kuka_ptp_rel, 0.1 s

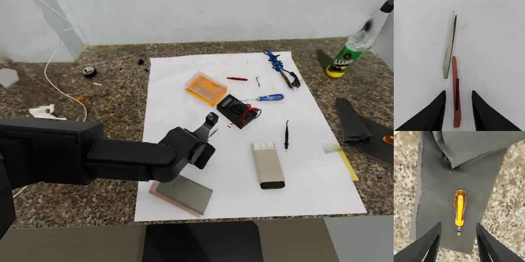R joints -65 70 83 -47 5 72 -22, 463 -616 86, 8 20 -98, 93 -36 0, 47. L joints 45 -24 -96 113 50 55 -58, 432 17 20, 31 -23 -92, -61 -80 0, 34. Torso joints 45. Base. Camera 219 26 516, 50 0 -87, 0 -100 0

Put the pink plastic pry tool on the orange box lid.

R: GRIP(47.0)
L: PTP_REL {A1 -0.32, A2 0.00, A3 0.23, A4 -0.19, A5 0.00, A6 0.00, A7 0.02}
L: GRIP(33.1)
